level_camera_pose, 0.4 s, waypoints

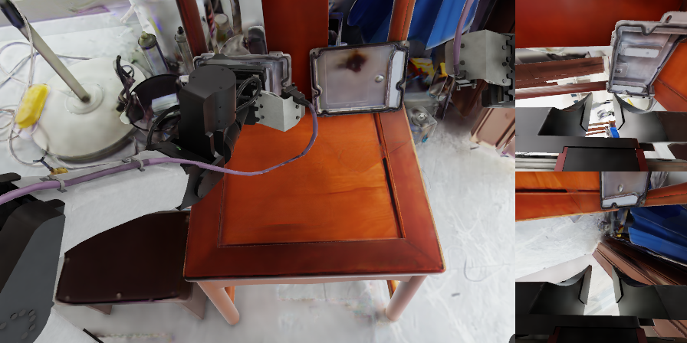R 305 492 406, -28 83 48, 5 -49 87, 41. L -113 504 483, 19 26 95, -2 96 -26, 42. Camera 691, -10 86 49, 99 11 0
R576623351472583548505451587041 L472626371519526595498596474042

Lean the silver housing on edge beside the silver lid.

R576623351472583548505451587042 L466625361514531594495595470043
